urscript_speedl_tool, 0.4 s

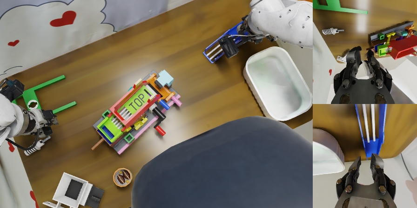R 315 952 460, 5 98 21, -49 -16 86, 29. L -297 829 127, 21 97 12, 83 -24 51, 16. Camera 1030, 0 98 21, 100 0 0

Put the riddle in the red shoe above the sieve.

speedl(in_tool([-0.016, -0.004, 0.015, 0.00, -0.07, -0.23]), a=5) # right
rq_move(193) # right
speedl(in_tool([0.001, 0.000, 0.000, 0.00, 0.00, 0.00]), a=5) # left
rq_move(221) # left
